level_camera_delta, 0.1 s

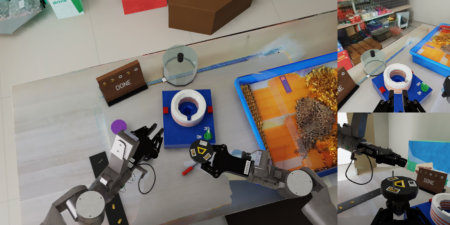R 81 826 196, -96 0 29, 29 1 96, 20. L -31 779 251, 56 30 77, 81 -1 -59, 15. Camera 985, 0 93 36, 100 0 0

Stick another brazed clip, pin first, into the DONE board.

R501498496501492500480 L516484478501515500501
